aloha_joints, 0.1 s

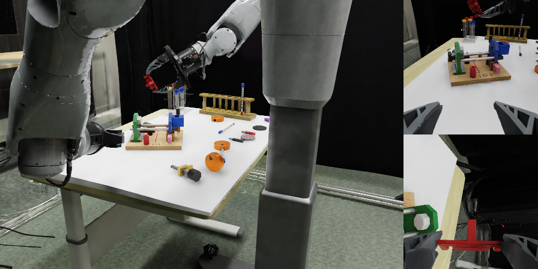R joints -1 -24 -46 -106 0 -3 -20, 454 -162 200, 65 62 -45, 50 10 86, 59. L joints 34 -39 22 -66 -69 -43 -41, 399 130 119, 25 -93 -27, -97 -26 -1, 49. Camera -139 736 389, 41 -85 -32, -90 -43 0
[0.586, -0.676, 0.390, -1.143, -1.198, -0.756, -0.711, 0.63, -0.026, -0.421, -0.810, -1.849, 0.000, -0.052, -0.353, 0.75]

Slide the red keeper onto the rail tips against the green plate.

[0.586, -0.676, 0.390, -1.143, -1.198, -0.756, -0.711, 0.63, -0.047, -0.451, -0.764, -1.868, 0.182, -0.018, -0.334, 0.22]
